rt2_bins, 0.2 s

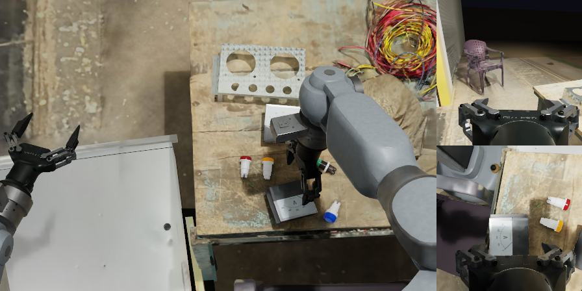R 483 -296 96, -25 5 -97, 92 33 -22, 101. L 539 210 210, 95 -17 -26, -18 -98 1, 102. Camera 142 -161 1227, 34 3 -94, 10 -100 0

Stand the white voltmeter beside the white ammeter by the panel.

0 125 127 123 126 129 130 0 128 128 128 128 128 128 0
